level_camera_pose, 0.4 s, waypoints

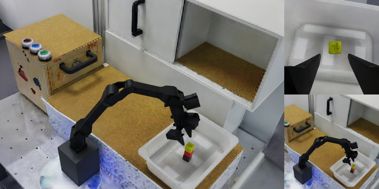R 264 1062 950, 37 88 -29, -59 -2 -81, 60. Camera 1184, 4 65 76, 100 -6 0
R566766488537588471441498419060

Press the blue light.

R559755494537588471442498419059
